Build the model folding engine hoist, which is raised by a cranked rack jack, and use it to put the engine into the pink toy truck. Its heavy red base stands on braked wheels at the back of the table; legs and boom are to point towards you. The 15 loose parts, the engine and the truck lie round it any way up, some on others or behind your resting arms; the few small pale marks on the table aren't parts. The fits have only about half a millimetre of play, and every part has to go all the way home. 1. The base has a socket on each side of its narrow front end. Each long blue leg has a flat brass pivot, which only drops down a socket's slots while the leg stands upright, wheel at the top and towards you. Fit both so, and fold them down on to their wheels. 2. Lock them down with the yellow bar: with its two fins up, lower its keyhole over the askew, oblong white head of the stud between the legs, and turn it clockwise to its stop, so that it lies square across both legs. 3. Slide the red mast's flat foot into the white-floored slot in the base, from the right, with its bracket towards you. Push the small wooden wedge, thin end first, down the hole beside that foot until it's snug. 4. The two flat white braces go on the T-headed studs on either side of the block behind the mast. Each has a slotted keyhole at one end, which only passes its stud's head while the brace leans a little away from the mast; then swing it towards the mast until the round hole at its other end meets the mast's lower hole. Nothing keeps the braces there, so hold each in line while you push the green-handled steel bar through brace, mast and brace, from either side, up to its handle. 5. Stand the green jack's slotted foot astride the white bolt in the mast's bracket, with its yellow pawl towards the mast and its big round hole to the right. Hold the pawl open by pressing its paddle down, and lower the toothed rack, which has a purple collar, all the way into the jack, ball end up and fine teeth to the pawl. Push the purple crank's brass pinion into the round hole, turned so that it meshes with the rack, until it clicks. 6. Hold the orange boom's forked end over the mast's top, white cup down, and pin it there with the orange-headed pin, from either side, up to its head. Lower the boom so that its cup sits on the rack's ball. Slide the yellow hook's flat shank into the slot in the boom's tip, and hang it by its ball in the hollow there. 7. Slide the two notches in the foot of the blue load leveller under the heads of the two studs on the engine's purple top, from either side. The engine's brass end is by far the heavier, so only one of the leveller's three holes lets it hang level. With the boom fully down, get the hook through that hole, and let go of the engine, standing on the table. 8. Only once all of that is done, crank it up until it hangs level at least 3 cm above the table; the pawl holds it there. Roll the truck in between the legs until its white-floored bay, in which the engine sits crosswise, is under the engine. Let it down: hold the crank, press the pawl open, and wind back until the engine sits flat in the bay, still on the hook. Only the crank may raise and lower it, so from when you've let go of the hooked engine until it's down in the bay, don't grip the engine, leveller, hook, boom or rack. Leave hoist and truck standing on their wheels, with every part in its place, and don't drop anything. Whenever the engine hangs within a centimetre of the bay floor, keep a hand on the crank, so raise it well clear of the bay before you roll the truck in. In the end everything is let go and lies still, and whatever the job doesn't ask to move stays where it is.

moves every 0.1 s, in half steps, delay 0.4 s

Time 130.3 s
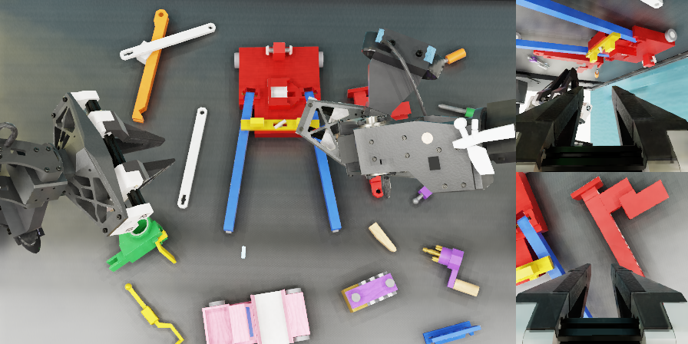C575 R528684313508590542594507468017 L469664300563571532454500589024

R507500500511460488500
R508500497510458486500
R505500497510466489500
R503500498508472490500
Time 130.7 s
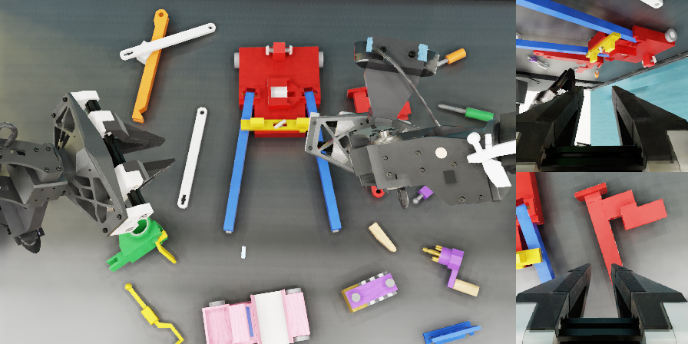C575 R531684313506588548599500487017 L469664300563571532454500589024

R501500497506482494500
R499500498503490498500
R496500498
R495500496
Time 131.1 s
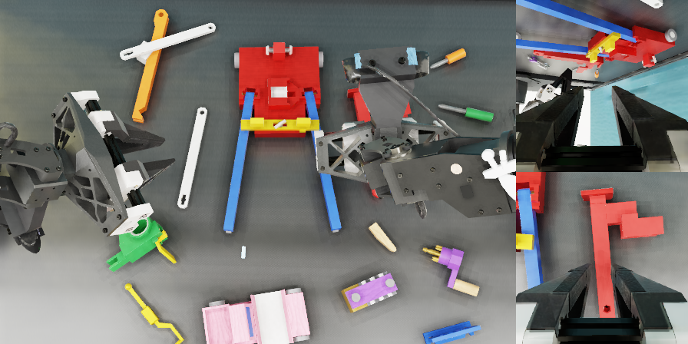C575 R532684313502585553599493508017 L469664300563571532454500589024

R498500497
R498500497
hold
hold
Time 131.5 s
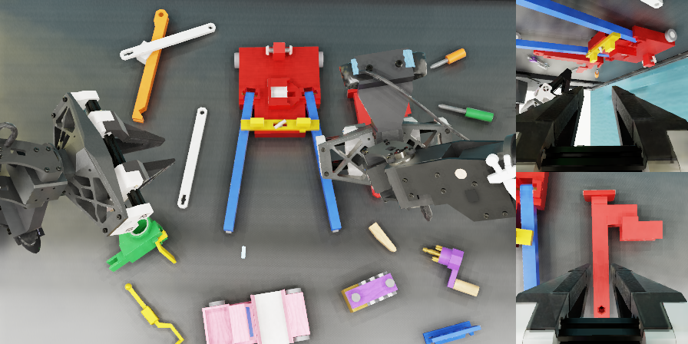C575 R533684313501584554599491513017 L469664300563571532454500589024

hold
hold
hold
R501516509500500500521
R502528518499500498521
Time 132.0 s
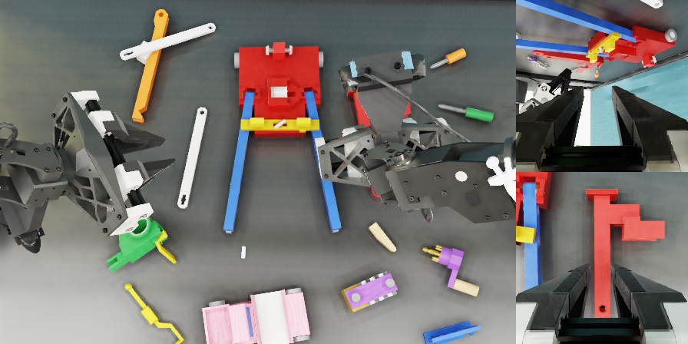C575 R532684313500584555599491514017 L469664300563571532454500589024

R505528518499502498512
R508530523
R508528523
R507528522
R508526519
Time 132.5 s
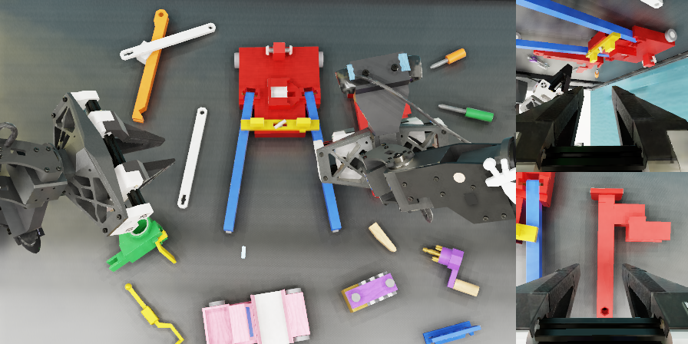C575 R532685313499584555598491516037 L469664300563571532454500589024

R507518514
R507516514
R505518516
R508520516
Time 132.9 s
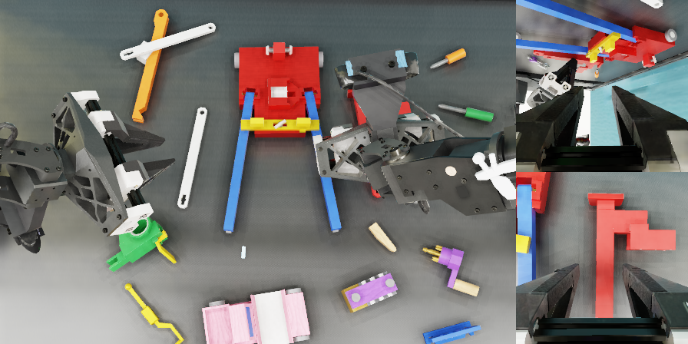C575 R532689316499584555598491516037 L469664300563571532454500589024

R507518514
R506514513
R507512510
R507510507
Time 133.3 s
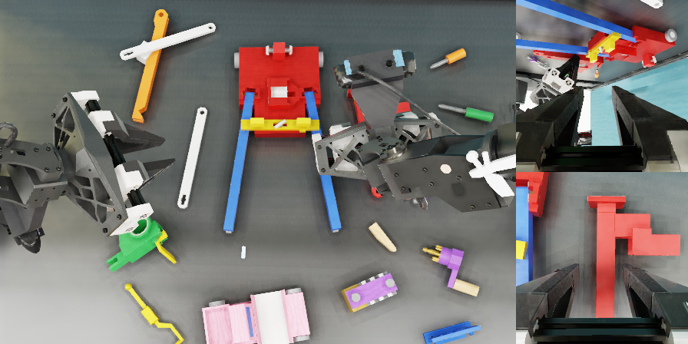C575 R532691317498584555598491516037 L469664300563571532454500589024

R507508507
R508508509
R507508507
R504504507
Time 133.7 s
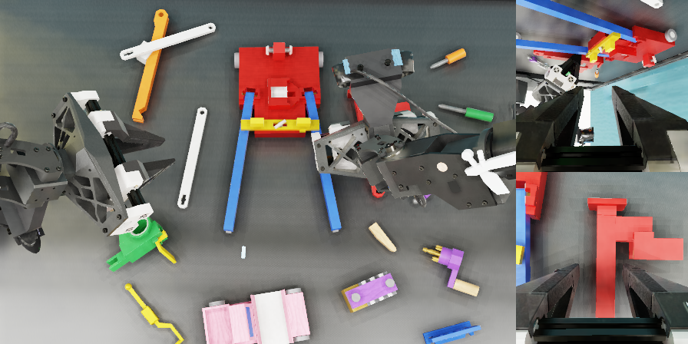C575 R532692318498584555598491516037 L469664300563571532454500589024

R504504502
hold
hold
hold
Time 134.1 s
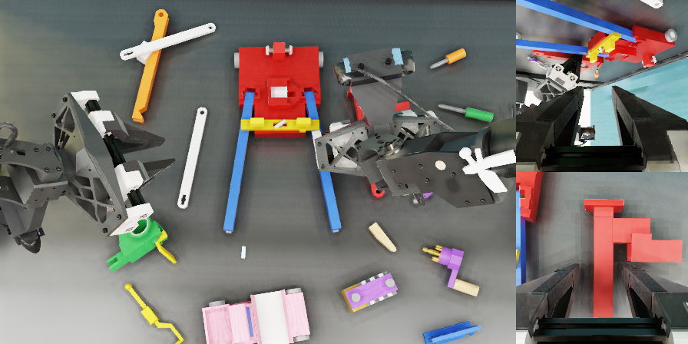C575 R532693319500584555598491515037 L469664300563571532454500589024

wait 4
R500500500500500500462
R500498500500500500462
R500498500500500500476
R500500500500500500485
R500500500500500500485
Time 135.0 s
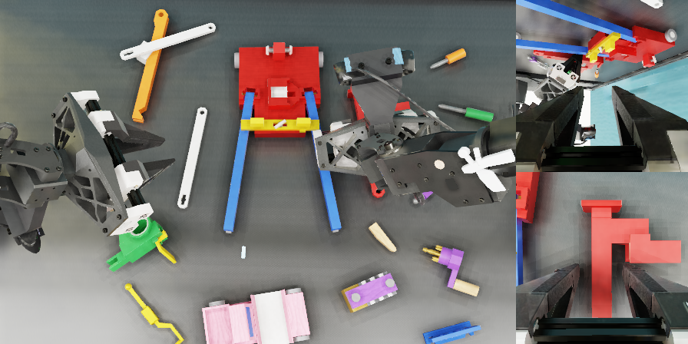C575 R532693319500584555599491514030 L469664300563571532454500589024

R500498500500500500485
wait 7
R497478499
R494458499
R489444502500488500490
R481438508498478501490
R476448511500466500490
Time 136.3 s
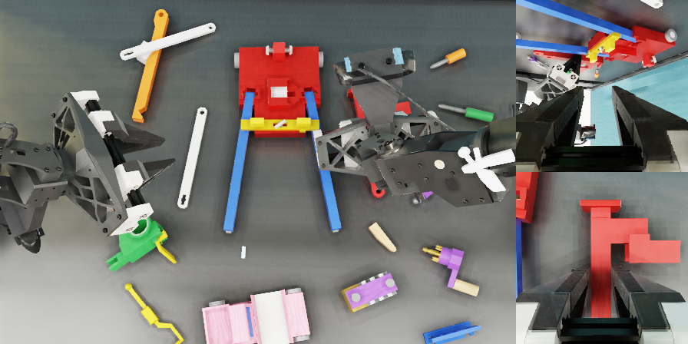C575 R533693319501584554598490514015 L469664300563571532454500589024

R474458515500460500490
R472466516502458499490
R475470516503456498490
R478474514506456498490
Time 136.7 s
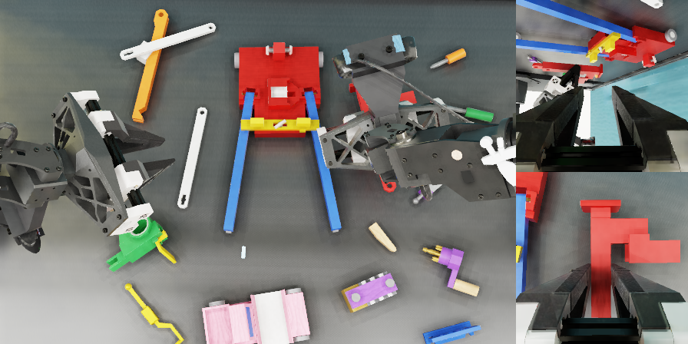C575 R533686319499584554596486524015 L469664300563571532454500589024

R482476512508456497490
R483476511509456496490
R482476512509454496490
R480476510509456496490
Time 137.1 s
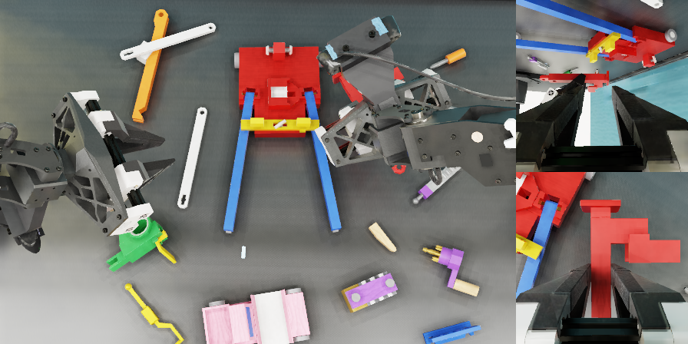C575 R529681321487584553586483548016 L469664300563571532454500589024

R482476509512456497490
R484474508512456497490
R484474508514456496490
R484476508515458497490
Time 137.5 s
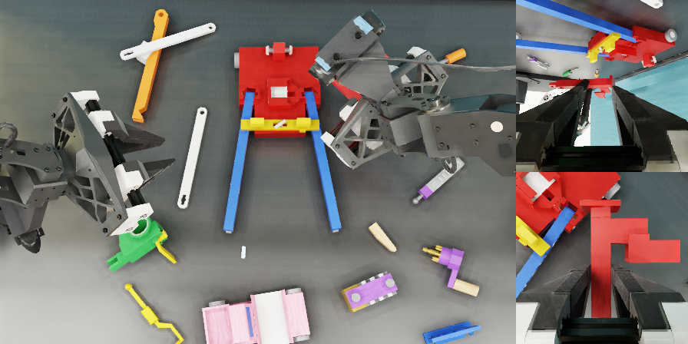C575 R527677323476582552569476568016 L469664300563571532454500589024

R486476507515458497490
R486476507517458496490
R484474505518460498490
R485476503519460497490
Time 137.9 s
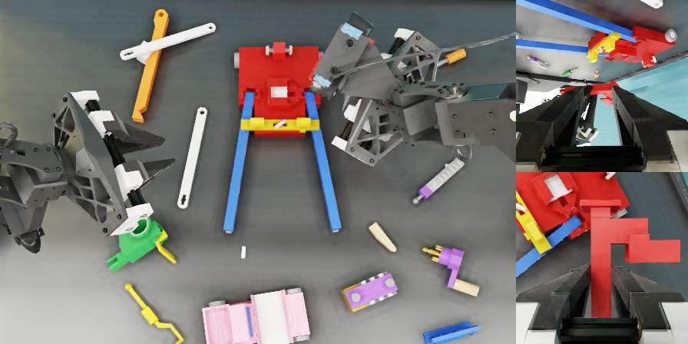C575 R525674325466579551547468582016 L469664300563571532454500589024

R483476504519458497490
R486480504518460495490
R488480503520462494490
R485480503521462496490
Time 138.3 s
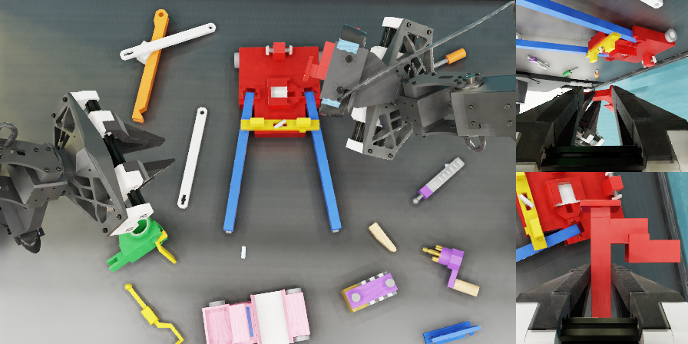C575 R523670326457575549524457587016 L469664300563571532454500589024

R485480503521462496490
R486482504521462496490
R487484502523462495490
R487486502523464495490
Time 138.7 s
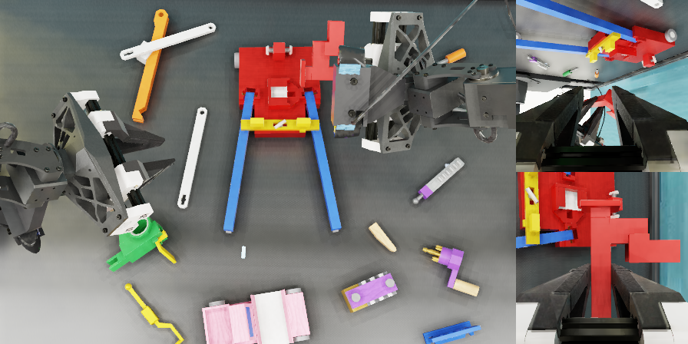C575 R522667327449572547499445583016 L469664300563571532454500589024

R487484499523464495490
R486484500524464496490
R488486500524464496490
R487490499524464494490
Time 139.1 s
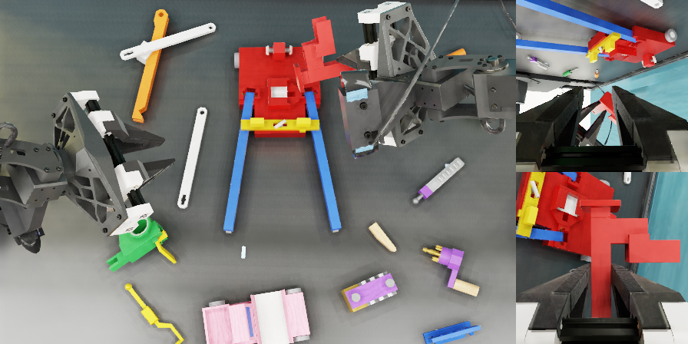C575 R520665328442568544477434571016 L469664300563571532454500589024

R488490500524466494490
R487492499526466495490
R487490502526466495490
R487494499527464494490
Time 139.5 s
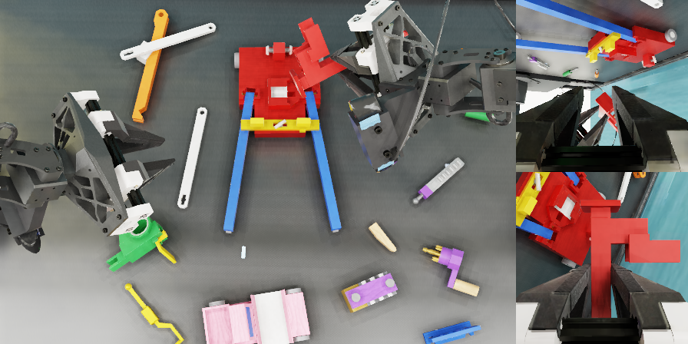C575 R518663328435564541459425552016 L469664300563571532454500589024

R487496499526464492490
R486500497526466492490
R486502497526466492490
R487504499528466491490
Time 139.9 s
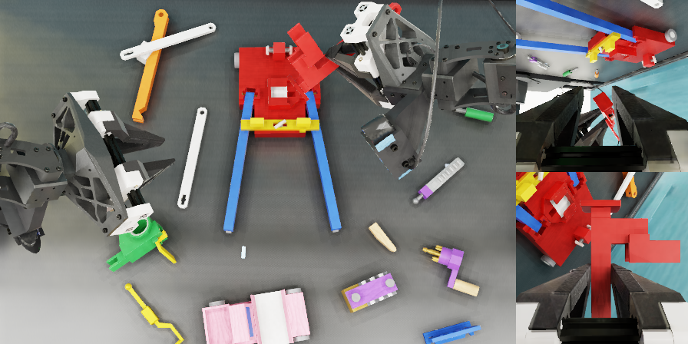C575 R517661328430561538446420528016 L469664300563571532454500589024

R487502502527468494490
R485504503526470495490
R484504501524470496490
R484506501524470496490
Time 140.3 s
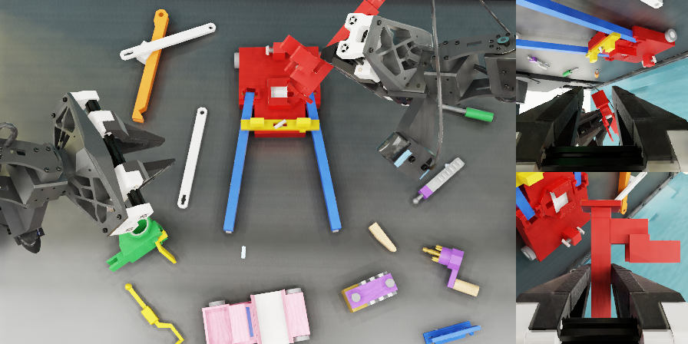C575 R516661328426559533438422500016 L469664300563571532454500589024

R487506502524470496490
R486508504524470496490
R485508503527468497490
R485508503527468497490
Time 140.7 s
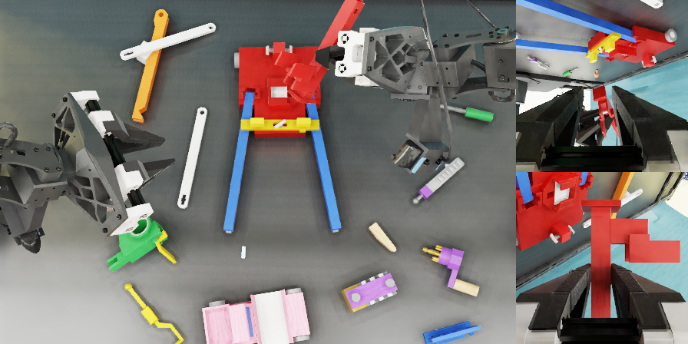C575 R514662328423557529436428472016 L469664300563571532454500589024

R483504504527468497490
R483504504528468499490
R482504502531466499490
R483504504529468500490
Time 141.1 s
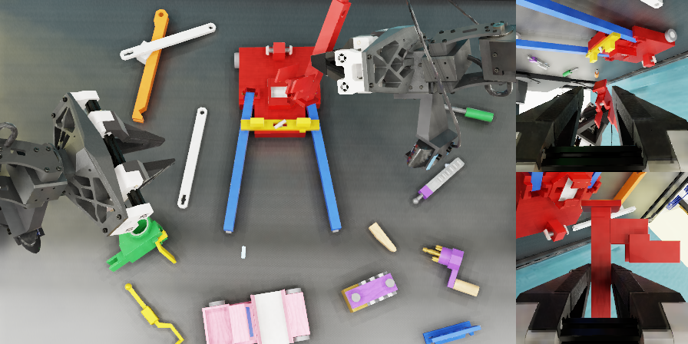C575 R513664328421556523441438448016 L469664300563571532454500589024

R484504505529468500490
R484502505529468500490
R485504503529468500490
R488504503530468502490
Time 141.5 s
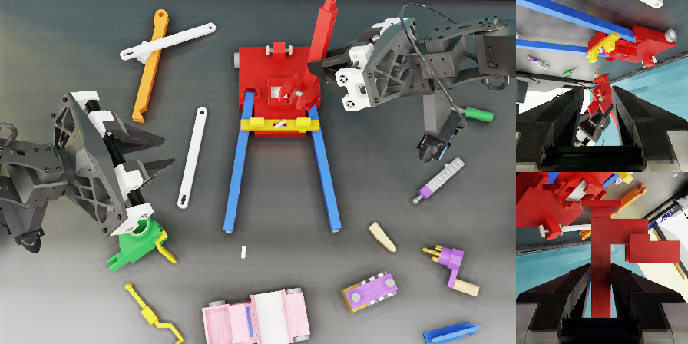C575 R512667328419555517452453426016 L469664300563571532454500589024

R488504503529468505490
R488502503529468505490
R488504503529468505490
R488502503525474505490
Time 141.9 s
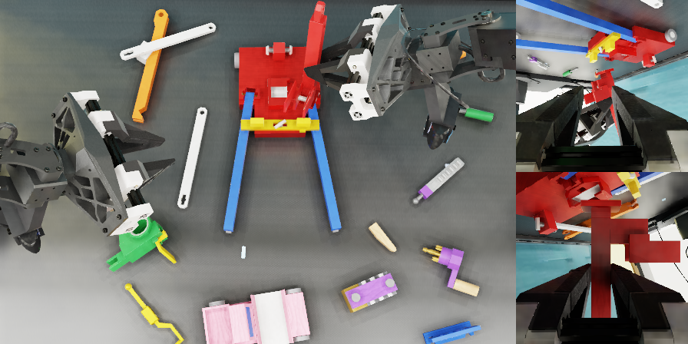C575 R512669328417554511468470410016 L469664300563571532454500589024

R489502502519478504490
R491498504515484505490
R491500504512486504490
R491498504508490505490
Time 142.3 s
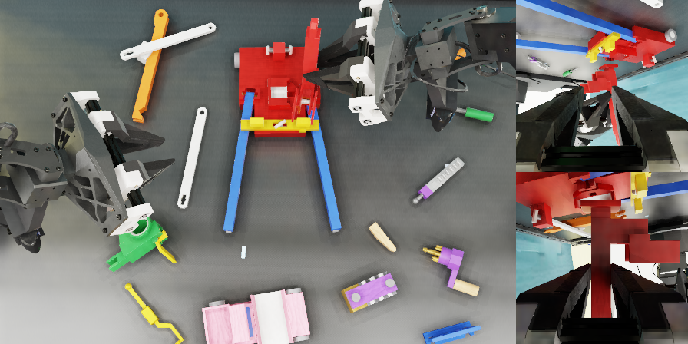C575 R511671328415553505487488402016 L469664300563571532454500589024

R492498505508492505490
R489502505505496504490
R489504505
R486506500
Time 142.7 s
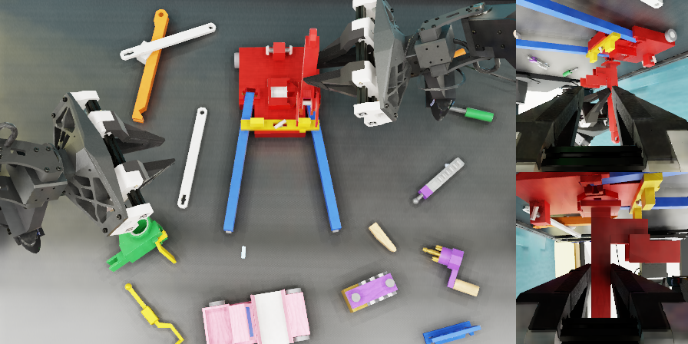C575 R511672328415552501497497400016 L469664300563571532454500589024

R486504500
R487500499
R489496498
R489498498
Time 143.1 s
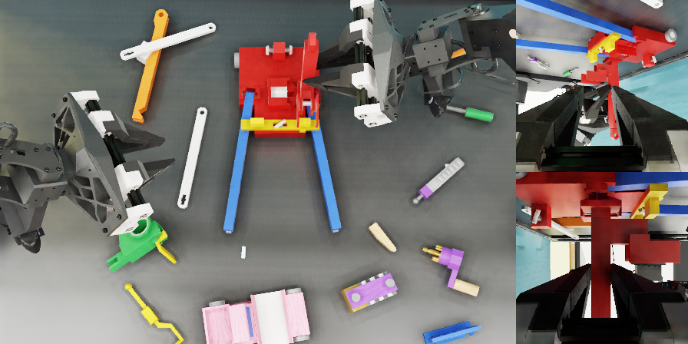C575 R511674328414552501499500400016 L469664300563571532454500589024

R491498497
R492498495
R493496497
R496496498
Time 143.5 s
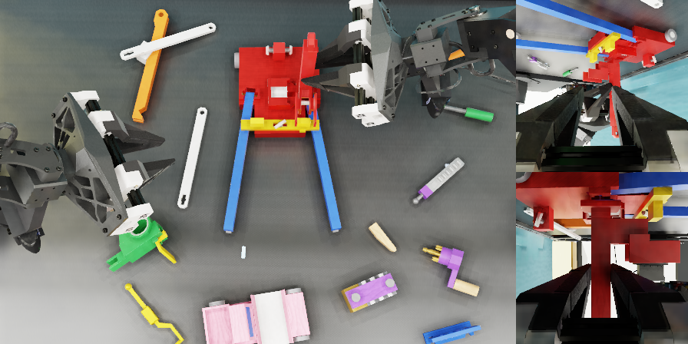C575 R510674329414551502498500400016 L469664300563571532454500589024

hold
hold
hold
hold
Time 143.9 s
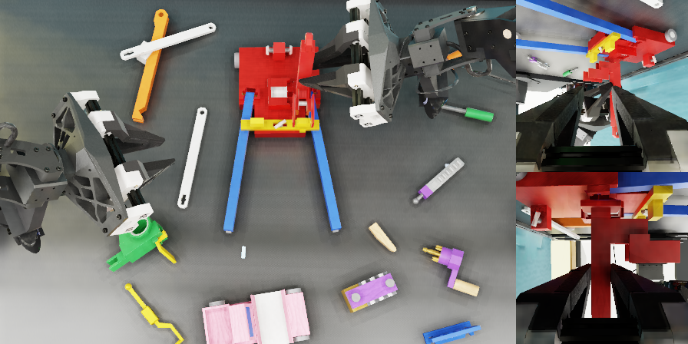C575 R510674329414551501499500400016 L469664300563571532454500589024

R498498501503498501490
R498496501
R496500501
R494500502
R494502499
R494502499
R496502501
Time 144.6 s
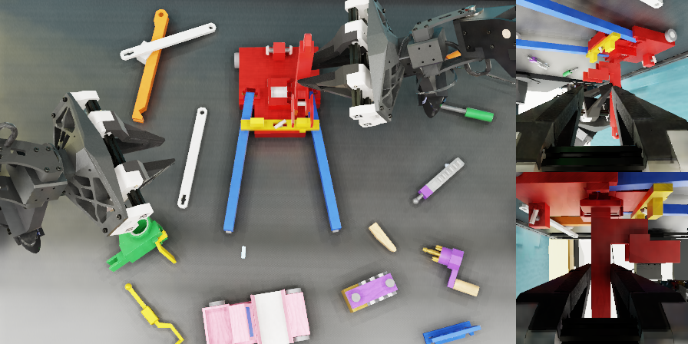C575 R509674328414550500500500400016 L469664300563571532454500589024

R494502499
R496500501
R497502499
R497502499
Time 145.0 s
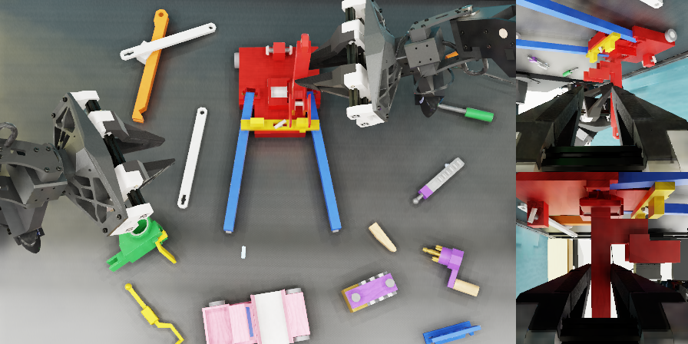C575 R508674328414550500500501400016 L469664300563571532454500589024

hold
R496500501
R496500501
hold
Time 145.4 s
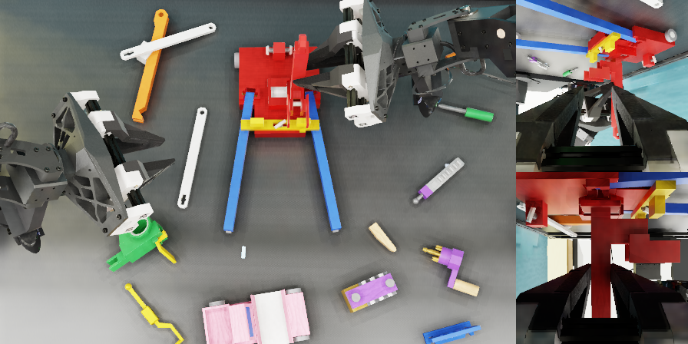C575 R508674328414550500500501400015 L469664300563571532454500589024

R497502499
hold
R497502499
R496500501
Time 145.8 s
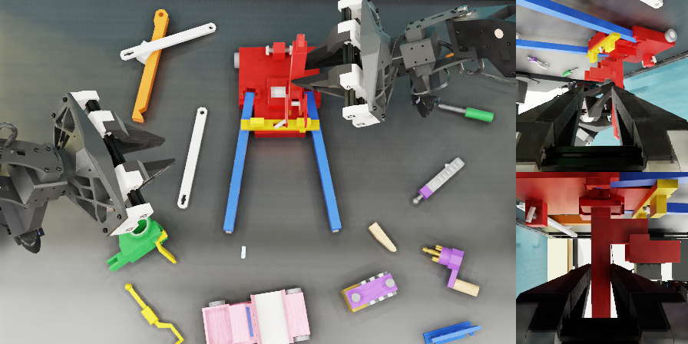C575 R507674328414550500500501400015 L469664300563571532454500589024

hold
hold
hold
hold
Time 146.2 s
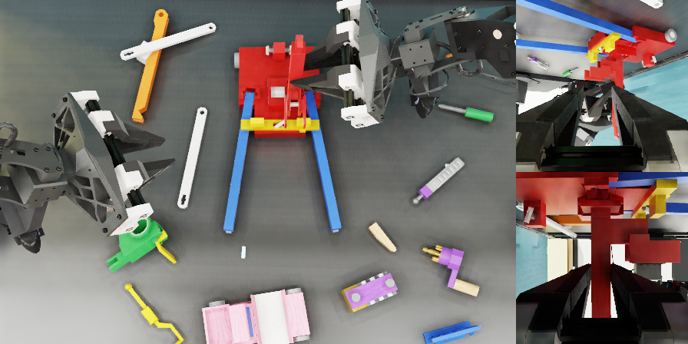C575 R507674328414550500500500400015 L469664300563571532454500589024

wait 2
R493500500
R487500502498498501490
R489500502
R489498502
R488500500
R490500499
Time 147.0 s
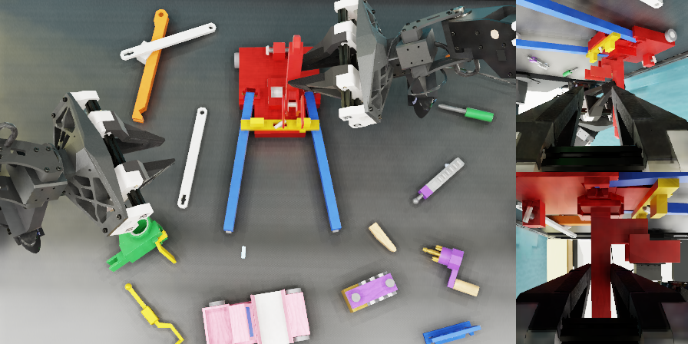C575 R506674328414550500500501400015 L469664300563571532454500589024

R489500502
R487500502
R490502499
R494500502
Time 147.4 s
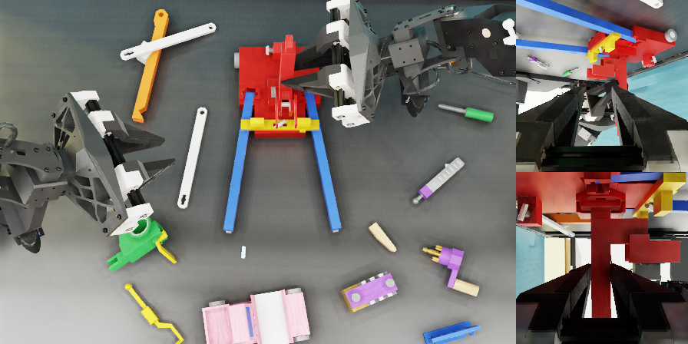C575 R504674328413550499501500400015 L469664300563571532454500589024

hold
hold
hold
hold
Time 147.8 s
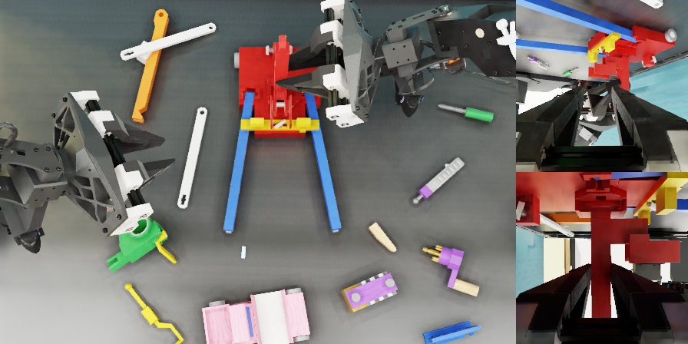C575 R502675328413550499501500400016 L469664300563571532454500589024

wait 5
R498500501500502500514
R500500500500502500511
R501500502500502500508
hold
hold
hold
hold
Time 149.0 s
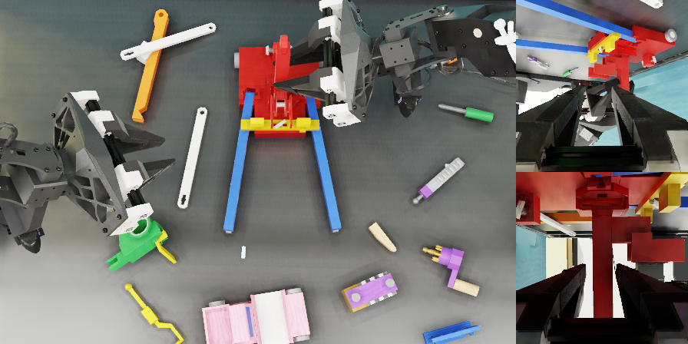C575 R501674329413550500500500400026 L469664300563571532454500589024

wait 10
R517488501
R533478503
R542474506499504498500
R544476509499508498500
R532484508498512497500
R519494504497516495500
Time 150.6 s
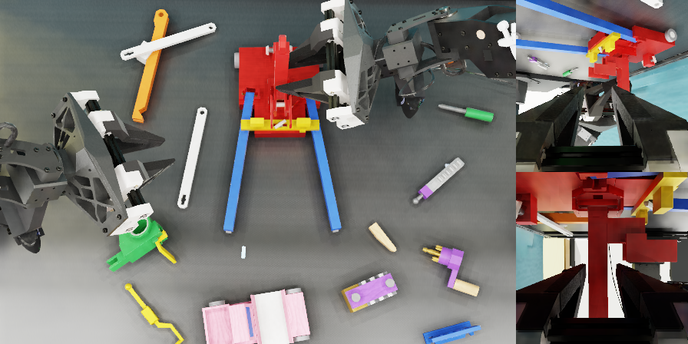C575 R503674327413550499502501400026 L469664300563571532454500589024

R514500507497522492500
R511502502496526493500
R513510498492532488500
R517514496490536485500
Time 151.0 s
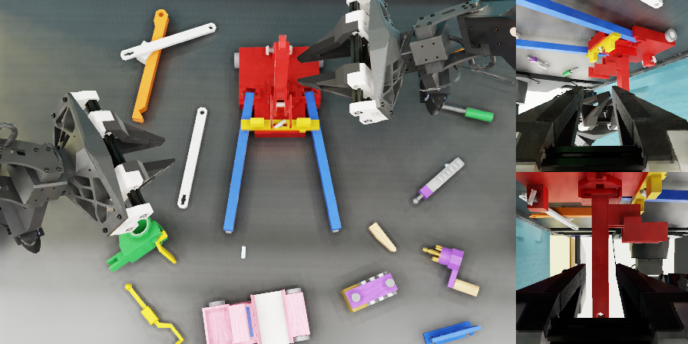C575 R509670328414551503497500400026 L469664300563571532454500589024

R522520490488538482500
R527524487485540481500
R528528481484540479500
R529532479481538479500
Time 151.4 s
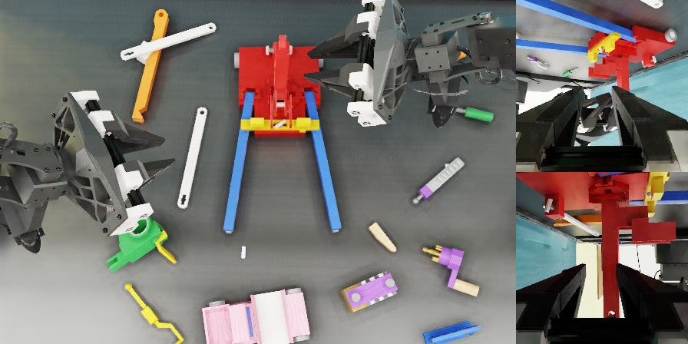C575 R512670329418555515481499402026 L469664300563571532454500589024

R528536470479536475500
R526532466478534474500
R528532458477532472500
R523528451475530473500
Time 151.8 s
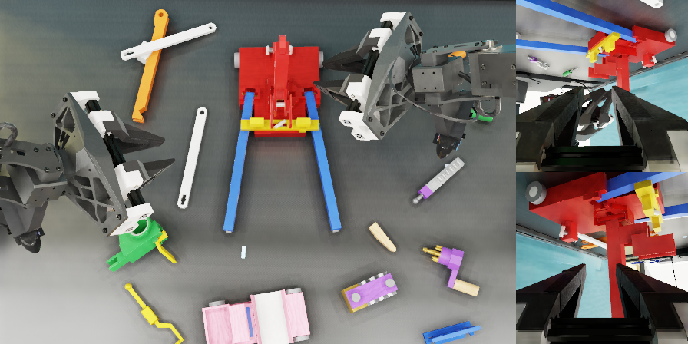C575 R516673327430565528458494409026 L469664300563571532454500589024

R519522445477528472500
R518520436474526471500
R520520428473524470500
R519518423473522470500
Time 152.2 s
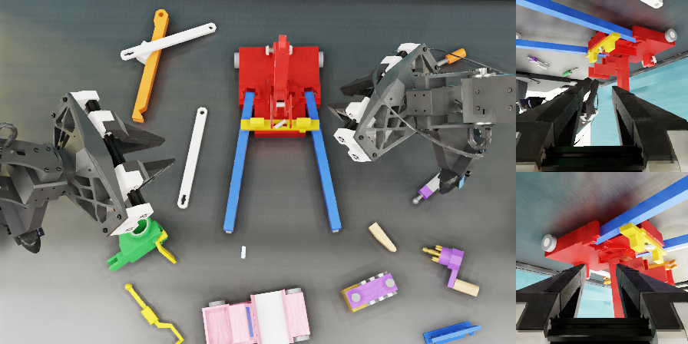C575 R522679321448579531440492421026 L469664300563571532454500589024

R510512446481514479500
R511510443481510479500
R513508436479512475500
R511506443483510478500
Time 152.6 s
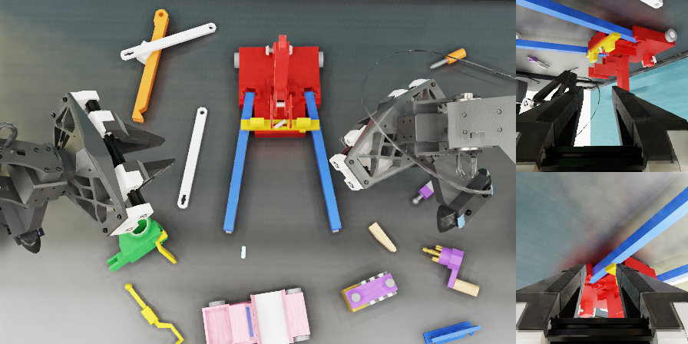C575 R527683309467591525427492432026 L469664300563571532454500589024

R509506444484506479500
R509504448485506481500
R509502451487506484500
R507502460488504486500
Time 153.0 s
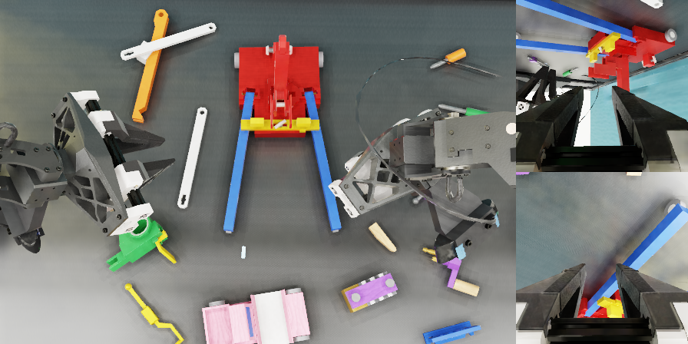C575 R530684299481597515422494438026 L469664300563571532454500589024

R500502471492504491500
R499502477495504492500
R500502478495502492500
R500500478495502492500
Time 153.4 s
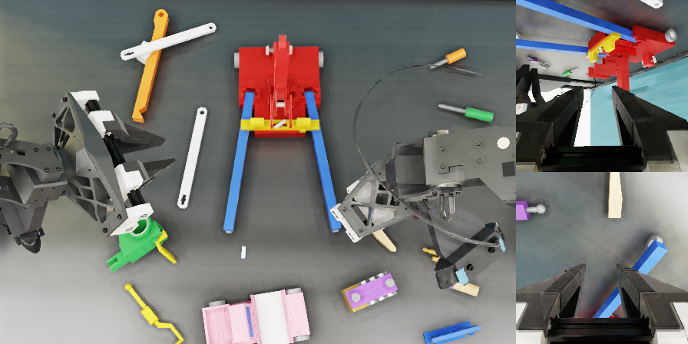C575 R532684291491599508420497440026 L469664300563571532454500589024

R499500479495502492500
R499500479495502492500
R499500479496502493500
R497502485496502493500
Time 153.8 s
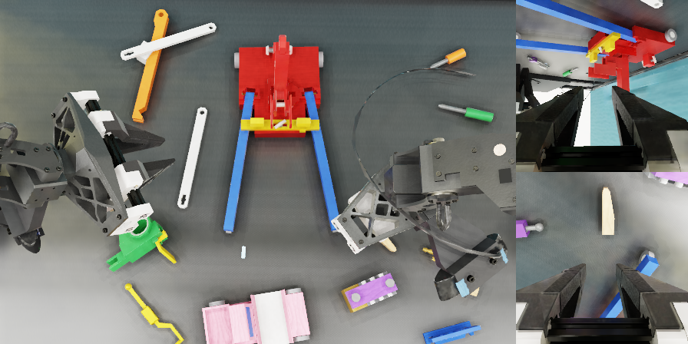C575 R534684287495600504419498442026 L469664300563571532454500589024

R495502489
R494502494
R495502496
R495502496
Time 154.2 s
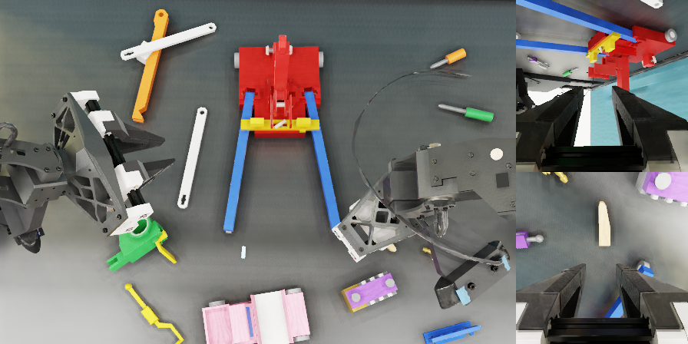C575 R534684284498600501419500442026 L469664300563571532454500589024

R495502496
R496502498
R496500498
hold
